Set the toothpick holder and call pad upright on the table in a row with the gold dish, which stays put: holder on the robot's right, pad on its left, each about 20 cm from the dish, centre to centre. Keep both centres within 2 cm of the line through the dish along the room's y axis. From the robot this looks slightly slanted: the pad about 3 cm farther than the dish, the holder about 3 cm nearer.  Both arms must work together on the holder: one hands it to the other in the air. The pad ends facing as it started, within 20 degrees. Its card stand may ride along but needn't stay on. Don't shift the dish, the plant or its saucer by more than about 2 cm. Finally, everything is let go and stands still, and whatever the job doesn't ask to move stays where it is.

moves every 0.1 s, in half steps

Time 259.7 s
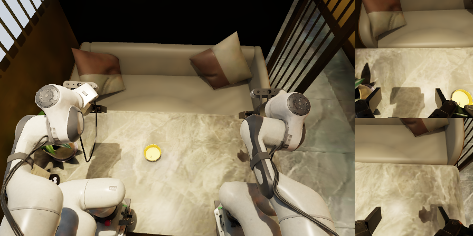C557 R589697382501589546600498501088e571648232 L410694386499588548600502497087e426648235

R493506507501496501500 L486508517494500500492
R486512514504492504500 L472516535487498499492
R477520527507484507500 L457526556482498499492
R465526539510476513500 L442528575476498499500
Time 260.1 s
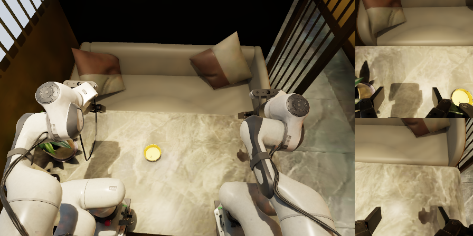C557 R589699383499588547600498505088e573647232 L408697388500590544600501498080e425643240

R456532546513472515500 L433530588473498502500
R452532548512472517500 L427532594472500503500
R449532548512472517500 L424532594470500505500
R450530546512472517500 L423530592470500505500
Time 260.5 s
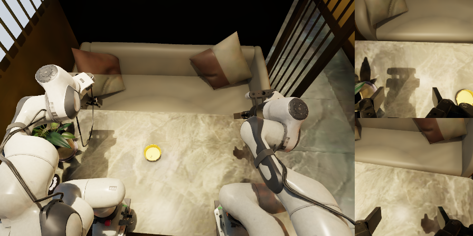C557 R583704389487585551598504518088e581644236 L401702399501595533600499500079e423629259

R451530545512472517500 L423530589470500505500
R451530545512472517500 L424528585472500503500
R451532545512472517500 L425528581472500503500
R450532544513472515500 L428528578472502503500
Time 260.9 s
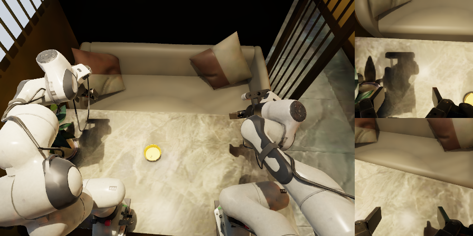C557 R578708394476581553595509530088e590641241 L392707409500598522600499502079e421622278

R451532542513472515500 L430528577472502503500
R451532542513472515500 L430528577473502502500
R453532541513474515500 L430530577475502501500
R451530539513474515500 L431532575473500499500
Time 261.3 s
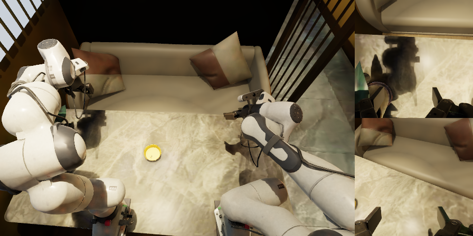C557 R570714400462575553588513545088e603637251 L382713419499600508600501503079e418620301

R451532539513474515500 L431534572474500498500
R451530539513474515500 L431534572476500496500
R453530538513474515500 L429536571479500496500
R454528539512474514500 L428536569480500495500
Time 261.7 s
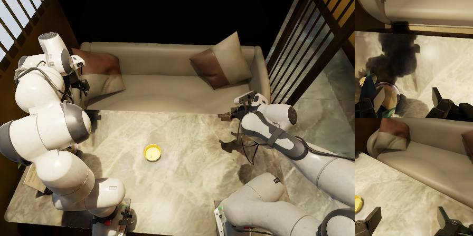C557 R563720404449569552580516557088e615637262 L372719428498600496600502504079e416624320

R456526541513474512500 L426538565480500495500
R457524542513474512500 L425538561480500495500
R456526541514474514500 L423538557483500495500
R454526539514476514500 L422540553484498496500
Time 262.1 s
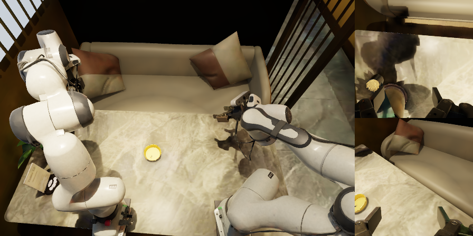C557 R557726408438563547570517569088e626640275 L361726434499599486600502505079e412631337

R453524538513476515500e567536595 L420540548487498496500
R448520537515476517500 L420542543489498495500
R447514535516474518500 L419542536491500495500
R446510534516474521500 L417542529491500495500
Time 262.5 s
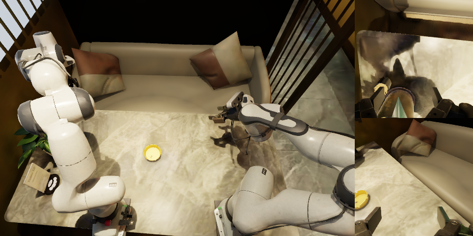C557 R551733412431559541560516578088e634644289 L349733438500598481600502507079e406640348

R443506531516474524500 L417542520494500494500
R440504528516474527500 L418542513496500496500
R437504525516474527500 L420544506496498496500
R435504524516472529500 L422546500496498496500
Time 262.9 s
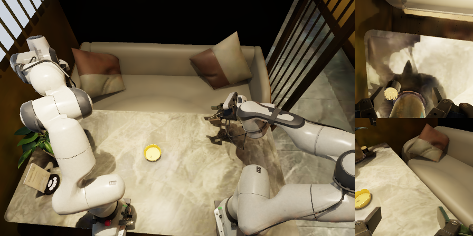C557 R545739415423553535549514586088e641652300 L337741438500597477600502509079e400649354

R435506524518472528500 L428548492493498496500
R438508524516472527500 L430550486491500495500
R438508524516472527500 L437554479486500495500
R438510521516472527500 L441556472483500495500
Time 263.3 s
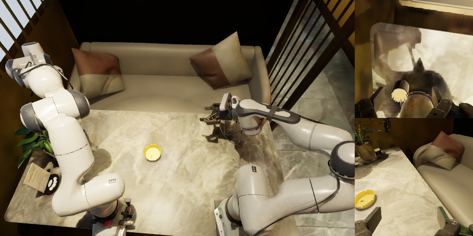C557 R537744417415545526536513593088e645662311 L327750434502596472599501511079e395656358

R438510521516472527500 L450556463480500495500
R438512521518472525500 L455556454477500495500
R438514521518472525500 L465554444472502495500
R438516521516472524500 L470550438470502496500
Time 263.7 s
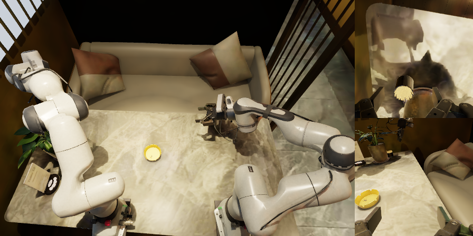C557 R530749418409538516521509597088e647672320 L322759426507592461599499513079e390665362

R440516520515474525500 L477544434466504498500
R444514521513476524500 L482536435467506499500
R452508518512482520500 L485524447473506499500
R461506515510484518500 L486516454477506500500
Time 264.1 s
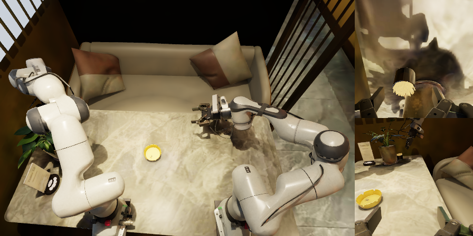C557 R523753419405531507509506599088e647681329 L322767417509585449599498514079e388672364

R466502512509486517500 L486508459480506500500
R472500509509488514500 L488502463482506502500
R476498510509492514500 L488500469484506502500
R478496509507492513500 L488498475487506502500
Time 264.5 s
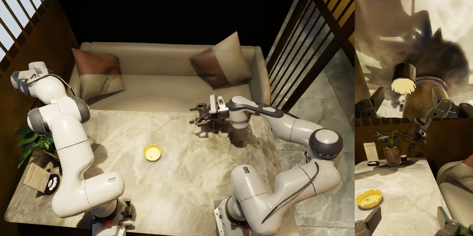C557 R520755420404529503505504600088e646685332 L322769413509582443599498514079e388674365

R479496508507492513500 L490498476487506502500
R479496508506492511500 L490498476487506502500
R479496508506494511500 L490496476487506502500
R480496506506494511500 L490496476487506502500
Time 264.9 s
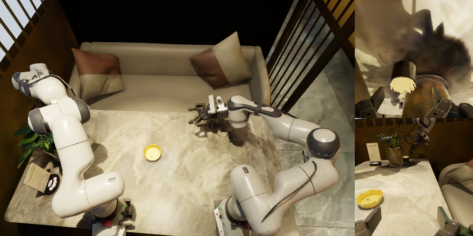C557 R519756420404527501501503600088e645687334 L323771410510580440599498514079e388675365

R480496506506494511500 L491496478487506502500
R483494506506496511500 L490494482489506503500
R486492506504496510500 L487492488492506503500
R487490505504498510500 L487490490492506503500
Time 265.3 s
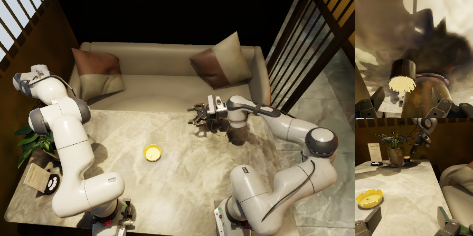C557 R518757420403526499500502600088e645689335 L323771408510578438599498514079e388676365

R487490505503498508500 L487488493494506503500
R489490503504498507500 L487488493494506503500
R490490504504498507500 L486488495494506503500
R490490504503498508500 L490490496496506502500
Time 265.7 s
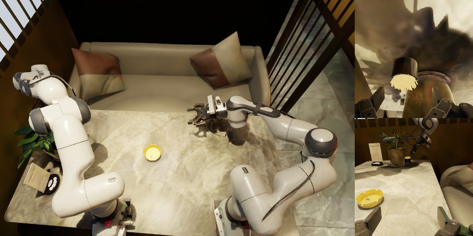C557 R517757420403525499499501600088e645690335 L322770407509577437599499513079e388676365

R492490506502500507500 L493494499
R494490506 L496500499
R497492503
R500494500
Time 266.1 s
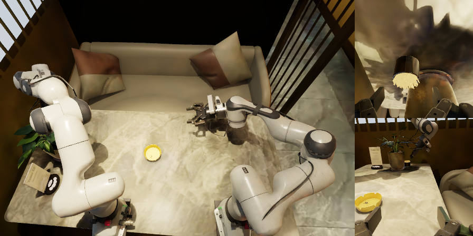C557 R516755421402522499499501600088e646694336 L321770407508577436599500511079e388676366

hold
R503500497
R504502496
R504504496
R504504496
R504504496
R504504496
R504504496
R504504496
R504504496
R504504496
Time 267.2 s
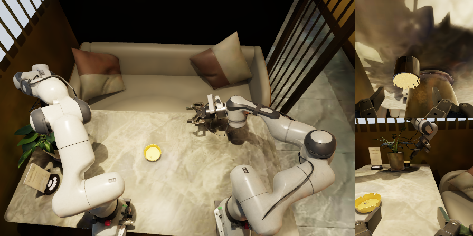C557 R516755422402522499499500600088e646694335 L321770407507576436599500511079e388677366

R501504496
R500502494
R500502494
R498502496
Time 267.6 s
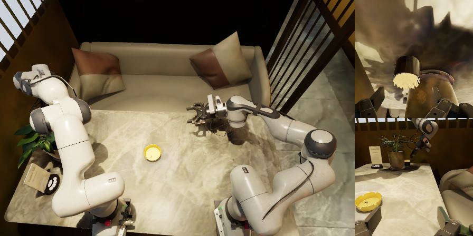C557 R517755421403523499499500600088e646693335 L321770407508576436599500511079e388677366

hold
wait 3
L503516489
L501532476
L501532476
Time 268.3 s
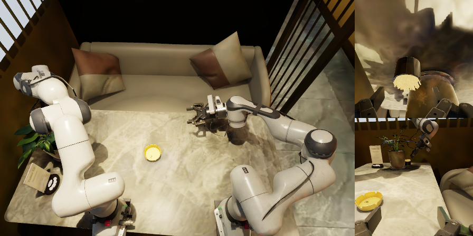C557 R517756421403523499499500600088e646692335 L321772406507577436599500511079e388677366

L502536469
L504532467
L505530469
L506520473
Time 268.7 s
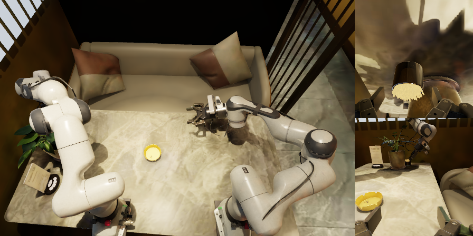C557 R517756421403523499499500600088e646692335 L320778403508576436599499512079e388676366

L507514476
L507508479
L507508479
L505506480
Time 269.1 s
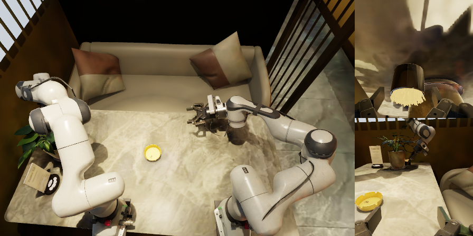C557 R517756421403523499499501600088e646692335 L320781401508576436599499512079e388676365

L505506480
L505508480
L505506480
L505504483
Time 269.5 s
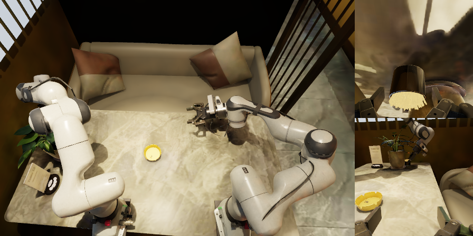C557 R517756421403523499499501600088e646692335 L320782399508576436599499512079e388675365

L505498486
L505496489
L504494490
L504494490
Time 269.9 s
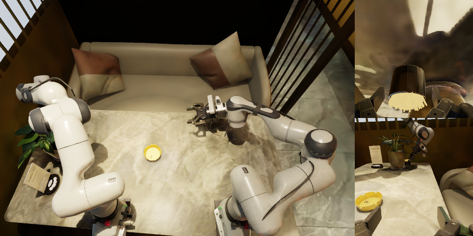C557 R517756421403523499499501600088e646692335 L320783399508576436599499512079e388675365

L504494490
L505494491
L506496494
L507498498
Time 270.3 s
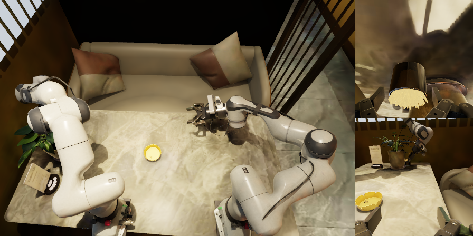C557 R517756421403523499499501600088e646692335 L320782398508577436599499512079e388673365

L504500501
L503502503
hold
hold
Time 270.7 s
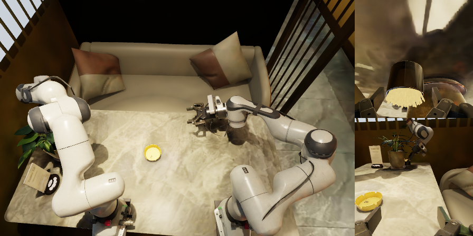C557 R517756421403523499499501600088e646692335 L321782398508577436599499511079e389672365

hold
hold
hold
hold
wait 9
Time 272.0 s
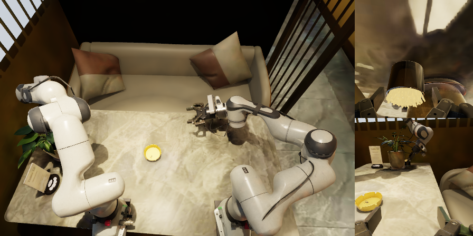C557 R516755421403523499499501600088e646692335 L321782398508577436599500512079e389672364

L499502501500500500460
L499502501500500500460
L499502501500500500460
L499502501500500500460
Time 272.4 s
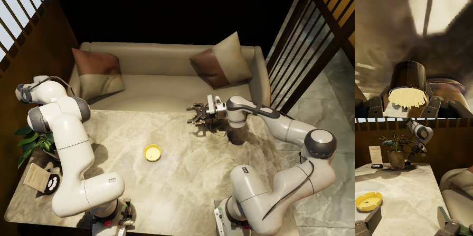C557 R516755421403523499499501600088e646692335 L321782398508577436599500512059e389672364

L499502501500500500460
L500502500500500500460
L501502501500500500460
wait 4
R494500500 L500492508
R487502499 L499480516
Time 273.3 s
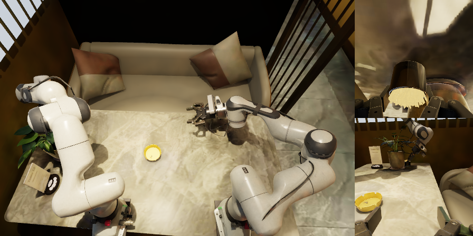C557 R516755421403523499499501600088e645693336 L321782398507577437599500511059e389673365

R474504495 L501466531499504499490
R463506492 L505454544497508500490
R455508490 L513450562497518500490
R452510490 L520454575497528500490
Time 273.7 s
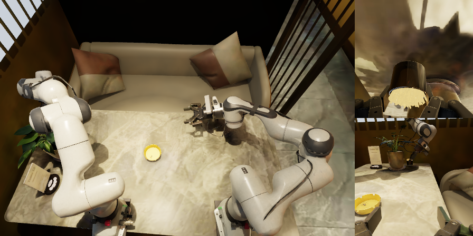C557 R511756421403523499499500600088e644694338 L322778406504578437600500507059e389675366

R453510488 L527458581497536500490
R456512488 L530462584496540499490
R457512487 L537464580496540499490
R459514488 L541466575494538497490
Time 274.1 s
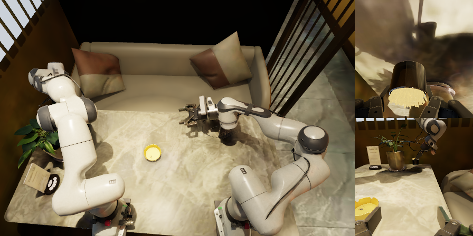C557 R505756420403522499499500600088e642695341 L326775417494578437600501492059e393677368

R459514488 L550468567494536497490
R457516487 L558470561496534499490
R457516487 L568472551496530499490
R457516487 L575474544496528499490
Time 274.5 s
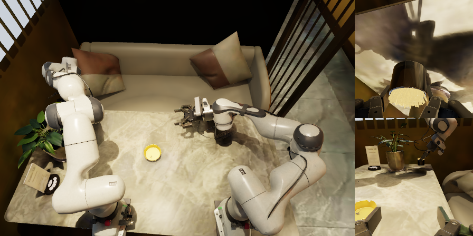C557 R497758419403522499499500600088e639698345 L337773429483577439597501475059e400679371

R457516487e478500526 L580474532496526499490
R457514487e477498527 L584474525497524497490
R459516488 L588474512497520497490
R460516487 L592472499497516497490
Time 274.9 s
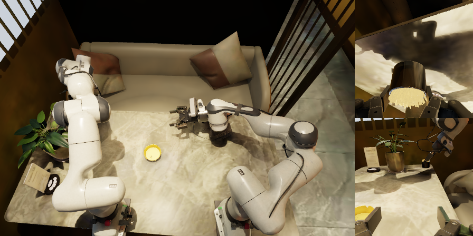C557 R490759418402522499500503600088e636699349 L349773436477577440594501465059e407678373

R462518488506498500500 L594468485499510499490
R460518490506498500500 L597466477
R459518491506498500500e475508526 L597466468
R457516492 L600466462
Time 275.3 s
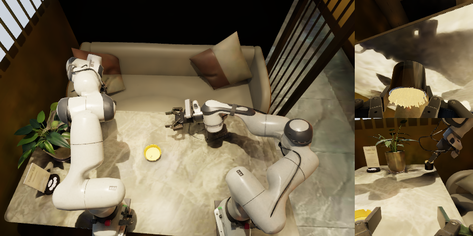C557 R484760416403522499499503600088e632700353 L363772436475576441593501462059e413672372

R457518495506498500500 L598466455499498499490
R458518498506498500500 L599466451499496499490
R459518499506500500500 L598468447500492497490
R458518501506500500500 L599468445500490497490
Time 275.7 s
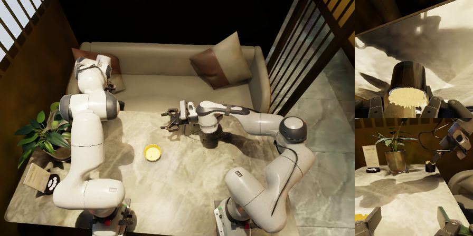C557 R478761414403523498499503600088e629701356 L375771434475576440593501463059e418667370

R458516501507500501500 L602470443501488496490
R458516501507500501500 L605470440503488494490
R456516502507500501500e464508526 L608470437503486494490
R456516502507500501500e462506528 L607470434503484494490
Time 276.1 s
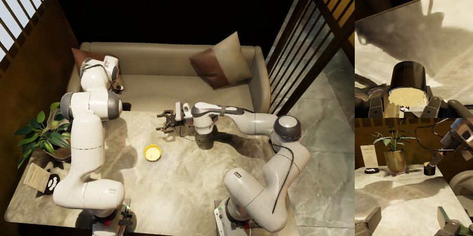C557 R471763413403522499500503600088e624703359 L390769428477575438594503467059e423660367

R456514502508498500500 L606470433501484493490
R455510504507498498500 L606472433503484491490
R453508505507498498500 L603472433503482491490
R455508507507500501500 L603472433504482493490
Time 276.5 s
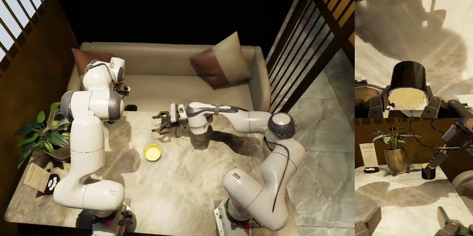C557 R464765411403523498499503600088e619704363 L404768423481575437596502473059e427655364

R455506507507500501500 L603472433503482494490
R453506508506500503500 L605472431503482494490
R453504508506500503500 L605472434503484494490
R452504510506502503500 L605472437503484494490
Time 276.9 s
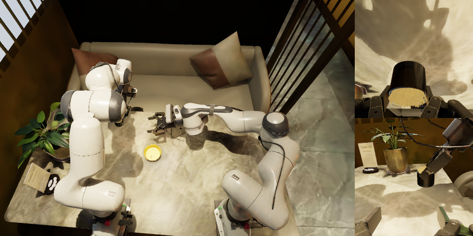C557 R459766410403523497498503600088e615706365 L415767417484575436598503479059e429651360

R452504510507502501500 L606474441503486494490
R451502508507502501500e457510519 L608474445501486493490
R453502508507500501500 L601476453501488493490
R459500511509500503500 L591478460501490493490
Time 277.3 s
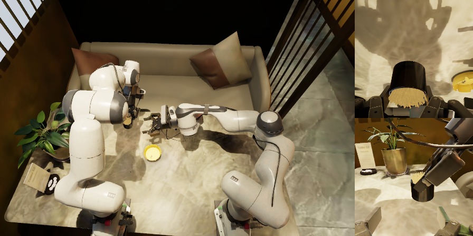C557 R451767410403523498499504600088e609708368 L431766413488576436599503484059e433648357

R465500514510500501500 L578480464503492494490
R478498515509500503500 L554480469503494494490
R482496513509500503500 L546480469501494493490
R485496513509500503500 L542480471501492493490
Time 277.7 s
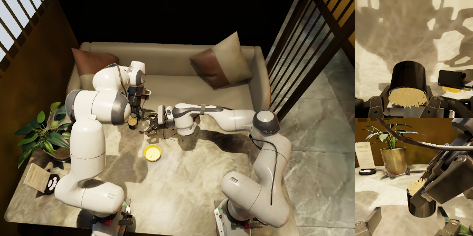C557 R448767410403523498499504600088e606708370 L438766412488576436599503484059e435647357

R485494513509500503500 L542480471501492493490
R483496512509500503500 L540478472500494494490
R483496512509500503500e482494507 L539478474500494494490
R483496512509500503500e482492507 L538478475500494494490
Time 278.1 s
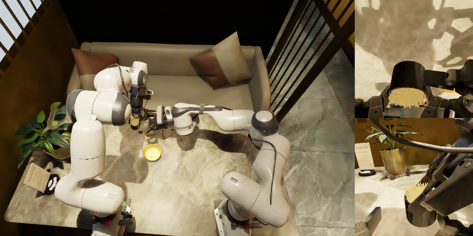C557 R446767410403523498499505600088e604709370 L442766411488576436599503485059e436647357

R485494513510500501500 L536478477501494493490
R488494513511500500500 L535478478501494493490
R489494512510498498500 L532478478500494494490
R493494510508498500500 L528478480500494494490
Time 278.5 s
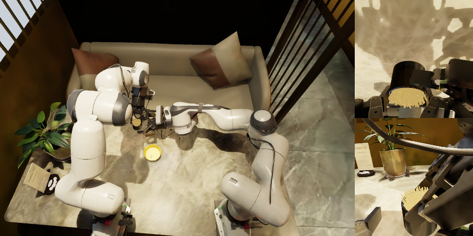C557 R445767410403522498499504600088e603708371 L444766411488576436599503485059e436647356

R496494510508498500500 L524478481500494494490
R496494510508498500500 L521478481500494494490
R496492510510498501500 L521478481500494494490
R496492510510498501500 L521478481500494494490
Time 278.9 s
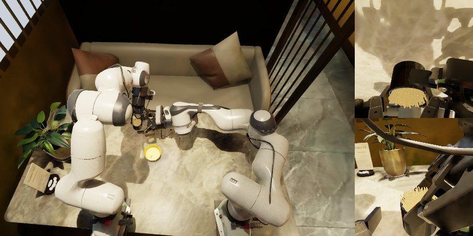C557 R444768410403523499499503600088e602708371 L445766411489576436599502486059e437647356

R497492509508498500500 L519478480500496494490
R497492506 L514480480
R499496501 L507484481
L500490483
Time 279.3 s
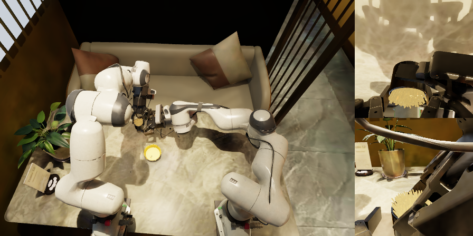C557 R444766411402522499499500600088e602708371 L448763410491577436599500487059e437646355

R503502497 L496496490
R504502498 L494500494
R504502498 L497504500
R504502498 L499504504
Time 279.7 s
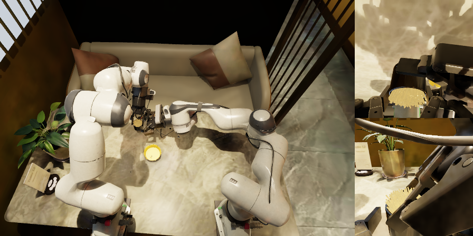C557 R444766412402522499499500600088e602708371 L447763408492576436599500487059e437644354

R504502496 L502504504
R504504496 L500504506
R504504496 L500504506
R503504497 L500504506
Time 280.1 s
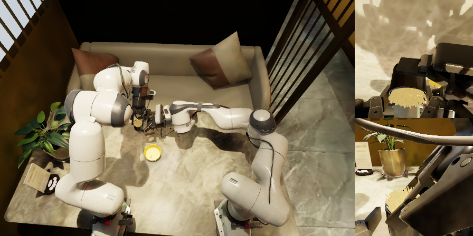C557 R444766412403522499499500600088e602707371 L447763408491576436599501487059e437644354

L500504506
L500504506
L500504506
L500504506
L500502506
L500502506
L500502503
L500502503
R501498499500500500460 L500502503
